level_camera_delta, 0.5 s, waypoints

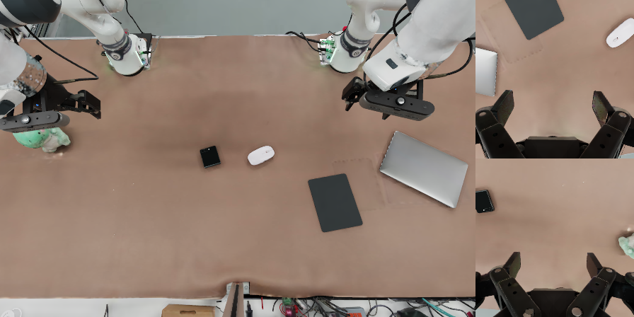R -427 544 311, -3 100 10, -99 -1 -16, 84. L 321 537 317, 3 100 -1, -96 3 29, 85. Camera 938, -2 94 33, 100 2 0

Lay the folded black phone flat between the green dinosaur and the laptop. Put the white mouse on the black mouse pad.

R675625526494493497500 L336650532501556502500
